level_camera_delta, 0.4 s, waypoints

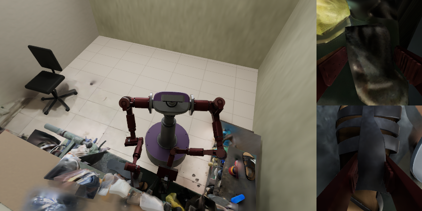R -208 1481 332, -22 97 -14, -22 9 97, 26. L 45 1489 332, -25 66 -70, -96 -10 25, 66. Base. Camera 1516, 0 79 62, 100 0 0

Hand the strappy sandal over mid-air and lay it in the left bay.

R500450535499496500474 L520456552496497499472 B500500501
